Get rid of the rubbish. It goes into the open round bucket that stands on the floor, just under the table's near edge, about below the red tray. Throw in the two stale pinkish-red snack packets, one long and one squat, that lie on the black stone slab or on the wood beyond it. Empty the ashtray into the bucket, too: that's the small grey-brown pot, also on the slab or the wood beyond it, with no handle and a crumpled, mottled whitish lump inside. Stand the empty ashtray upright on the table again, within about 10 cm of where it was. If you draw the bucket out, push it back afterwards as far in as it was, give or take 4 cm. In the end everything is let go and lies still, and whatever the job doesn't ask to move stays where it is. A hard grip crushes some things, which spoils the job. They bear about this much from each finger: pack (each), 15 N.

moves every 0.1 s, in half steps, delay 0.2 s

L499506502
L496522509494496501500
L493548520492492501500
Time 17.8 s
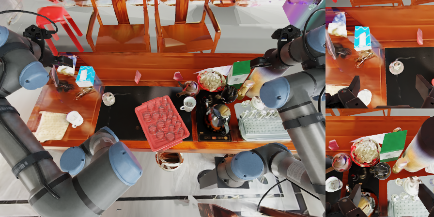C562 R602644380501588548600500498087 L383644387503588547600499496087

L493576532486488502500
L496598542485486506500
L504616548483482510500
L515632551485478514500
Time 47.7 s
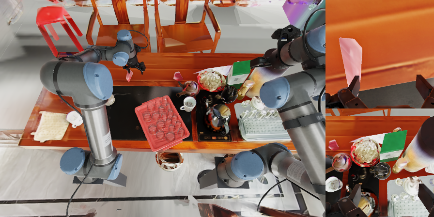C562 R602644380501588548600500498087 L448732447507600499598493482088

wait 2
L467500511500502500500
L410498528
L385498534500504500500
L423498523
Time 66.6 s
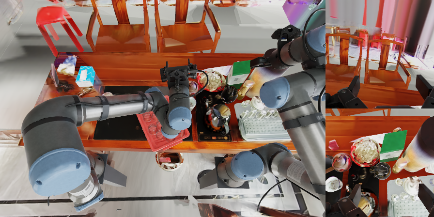C562 R602644380501588548600500498087 L512638388503513599599484499088

hold
L505504506
L519514522496502502500
L538530543489504504500
L555548566482506507500
L567568587477506508500
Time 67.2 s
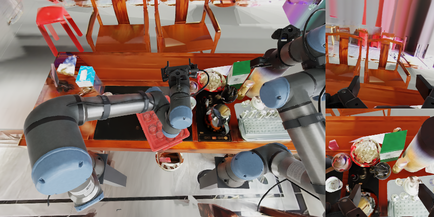C562 R602644380501588548600500498087 L513639389503513599599484499088

L571588605470506507500
L572608618462506507500
L564626625456504505500
L555646628450502503500
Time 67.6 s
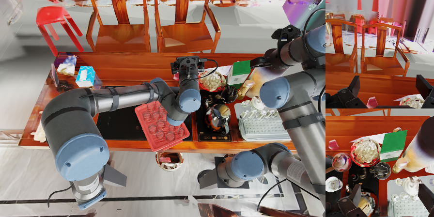C562 R602644380501588548600500498087 L525653406506530595599489497088

L537660625444498501500
L520668617438494499500
L501672606435488497500
L488668590435484494500
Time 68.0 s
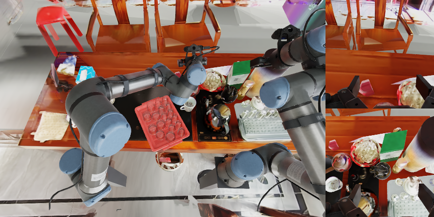C562 R602644380501588548600500498087 L535679429507559581599490499088

L472664574434480491500
L464648558437476491500
L457634545438472489500
L456614532443472490500
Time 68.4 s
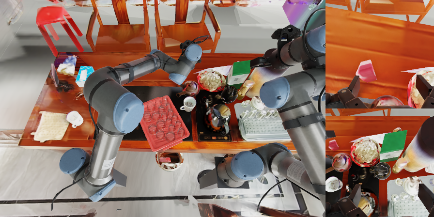C562 R602644380501588548600500498087 L532709444503586551598488514088

L454598521447472491500
L460576513456474492500
L467560508465476494500
L476540505474482495500
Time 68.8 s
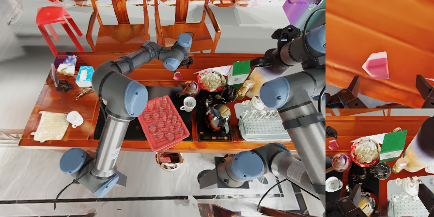C562 R602644380501588548600500498087 L524729450503598518593491535088

L483524502482490497500
L492512501491496498500
L497506500
hold
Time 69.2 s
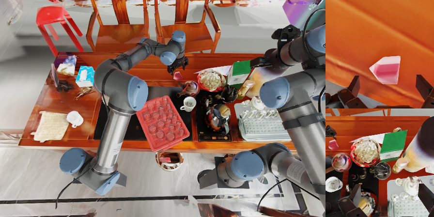C562 R602644380501588548600500498087 L520735451504600503589495545088

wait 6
L500508500500500500494
L500514500500500500494
L498520499500500500494
L498520499
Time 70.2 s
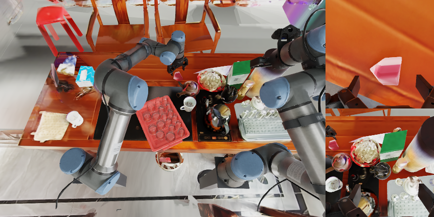C562 R602644380501588548600500498087 L520737451505600502589495545085

L498518499
L500516500
L498512499
L498510499500502500493
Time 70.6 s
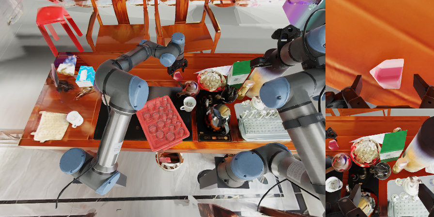C562 R602644380501588548600500498087 L520740451505600502589495545081

L500510500500502500493
L500510500500500500493
L500510500
L500508500
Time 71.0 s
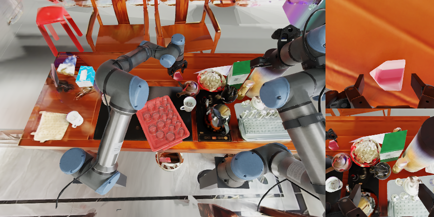C562 R602644380501588548600500498087 L520741451504600502589495545075

L500510500
L500508500
L500508500
L500506500
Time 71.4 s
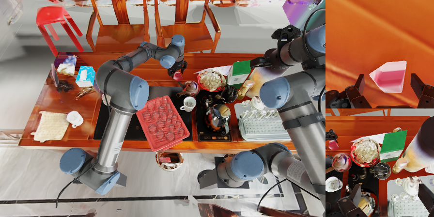C562 R602644380501588548600500498087 L520743451504600502589495545075

L500508500
L500506500
L500508500
L500506500
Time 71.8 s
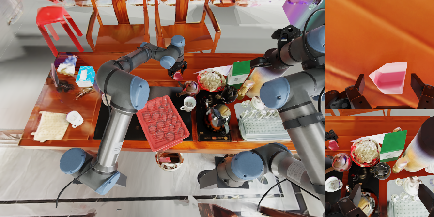C562 R602644380501588548600500498087 L520744451504600502589495545075

L500506500
L500506500
L500508500
L500508500
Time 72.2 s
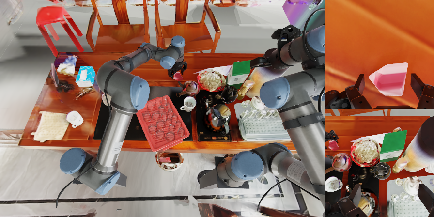C562 R602644380501588548600500498087 L520745451504600502589495545075

L498504499
hold
hold
hold
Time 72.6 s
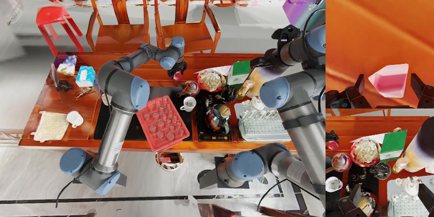C562 R602644380501588548600500498087 L520746451504600502589495545075

hold
L500500500501502498500
L502502501
L502504501500504500500
L502504501
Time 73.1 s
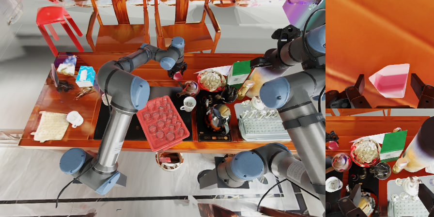C562 R602644380501588548600500498087 L520746451505600502589495545075

L500506500
L498506499500502500488
L498504499500502500488
L500504497500500500488
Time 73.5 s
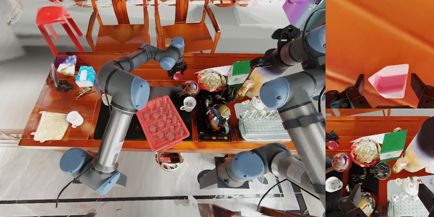C562 R602644380501588548600500498087 L520746451505600502590495543075

hold
hold
hold
hold
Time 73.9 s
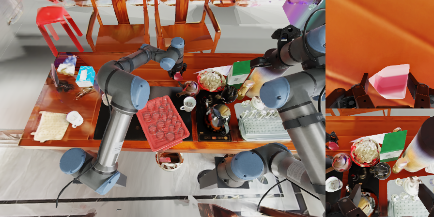C562 R602644380501588548600500498087 L520747451505600502590495543062

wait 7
L500488500
L500476500
L500466500
L500472503
L500484503
L500494503
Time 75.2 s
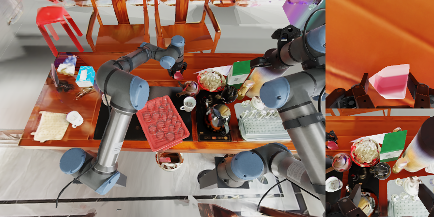C562 R602644380501588548600500498087 L520743450505600502590495543062

L500496503
hold
hold
hold
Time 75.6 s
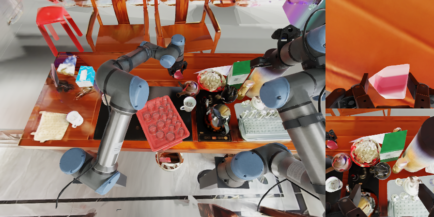C562 R602644380501588548600500498087 L520742451505600502590495543062

hold
L497496500503504502500
L495486504511510506500
L491470506523518510500
L485450506534526515500
L479428504543534519500
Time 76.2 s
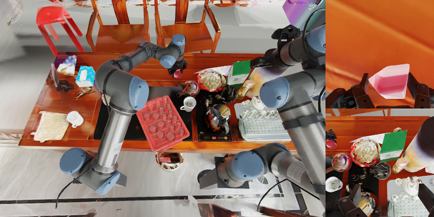C562 R602644380501588548600500498087 L519740451503600506592495540062

L473406503551538525500
L466384495556540532500
L456362485560536537500
L445344469562534541500
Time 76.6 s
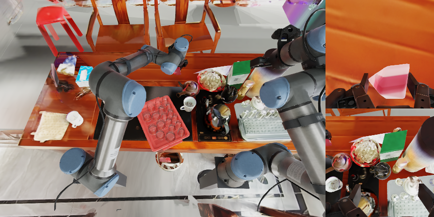C562 R602644380501588548600500498087 L515727452494594533598499519062

L436330452562528541500
L423326433559522544500
L413326416556512542500
L402336400552504541500
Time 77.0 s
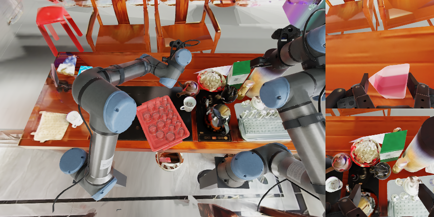C562 R602644380501588548600500498087 L507702448485575565598518503062

L398350389545498536500
L398368386538494533500
L401392392531492525500
L413416406524492521500
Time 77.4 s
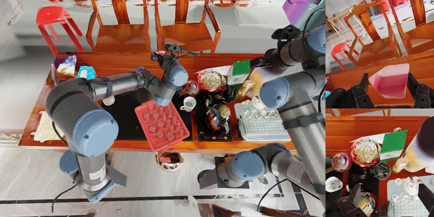C562 R602644380501588548600500498087 L488669428471540587590543510062

L432442424518492516500
L459468452510494510500
L481488478505496504500
L495498494
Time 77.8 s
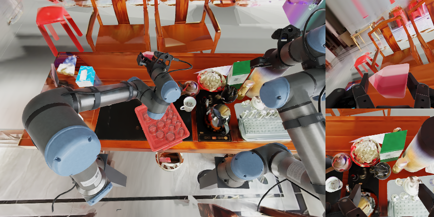C562 R602644380501588548600500498087 L473654412462523590583551522062

hold
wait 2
L514508495500504500500
L550528480500512500500
L605558456499524502500
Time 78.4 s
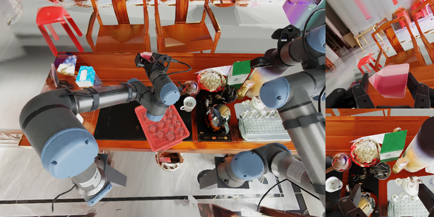C562 R602644380501588548600500498087 L472653410461521590583552523062

L656590421500536503500
L690614385503546502500
L710636342504554501500
L709652299503560502500
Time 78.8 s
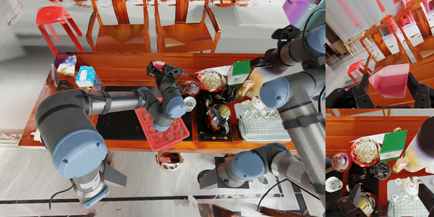C562 R602644380501588548600500498087 L491664401476521595585552510062

L631602358502540501500
L615608336503542502500
L606624300504546501500
L595612319503542502500
